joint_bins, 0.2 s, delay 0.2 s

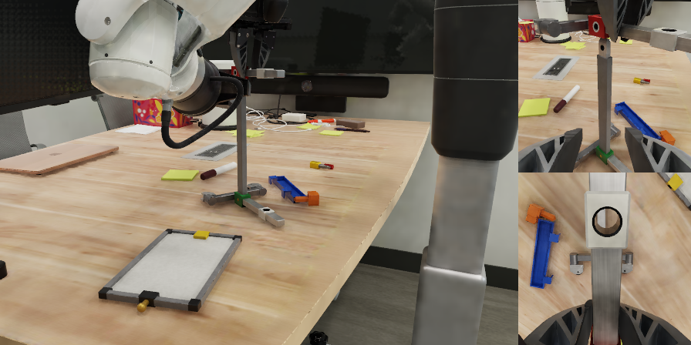R joints 30 -107 -21 -70 35 24 75, 363 176 261, 14 -7 -99, 60 80 3, 16. L joints -47 -22 95 -79 -95 -41 -76, 351 313 216, 16 -92 -34, -98 -18 0, 30. Camera 28 880 294, 39 -88 -27, -91 -40 0

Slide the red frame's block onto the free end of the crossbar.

126 128 128 129 127 128 127 0 128 128 128 128 128 128 128 101
